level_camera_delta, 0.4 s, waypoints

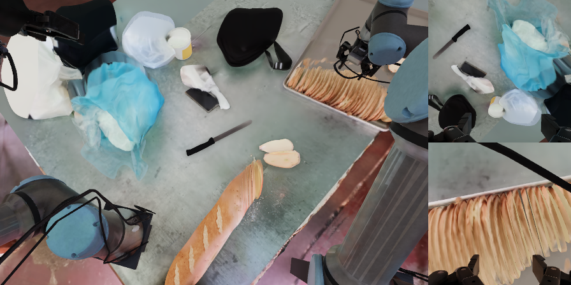R 408 773 573, 2 100 4, -72 -1 70, 72. L -358 353 399, 9 89 44, -98 0 20, 88. Camera 892, -11 92 38, 99 11 0

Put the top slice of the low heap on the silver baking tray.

R336545362509545505501
